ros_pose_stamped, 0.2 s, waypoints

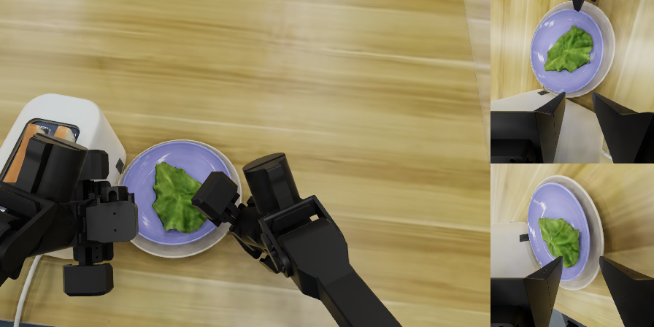R 312 7 63, 31 57 -76, -32 -69 -65, 46. L 273 164 130, 41 -17 -90, -91 -16 -38, 33. Camera 88 -53 728, 44 5 -89, 11 -99 0
right_pose: {position: {x: 0.3117, y: 0.0069, z: 0.0630}, orientation: {x: -0.915, y: 0.208, z: -0.095, w: 0.332}}
right_gripper: {position: 0.0458}
left_pose: {position: {x: 0.2730, y: 0.1644, z: 0.1298}, orientation: {x: -0.732, y: 0.642, z: -0.215, w: 0.073}}
left_gripper: {position: 0.0335}

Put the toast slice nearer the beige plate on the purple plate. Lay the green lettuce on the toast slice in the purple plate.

right_pose: {position: {x: 0.3303, y: 0.0345, z: 0.0765}, orientation: {x: -0.957, y: 0.066, z: -0.125, w: 0.254}}
right_gripper: {position: 0.0858}
left_pose: {position: {x: 0.2982, y: 0.1916, z: 0.1716}, orientation: {x: -0.856, y: 0.454, z: -0.245, w: 0.037}}
left_gripper: {position: 0.0341}
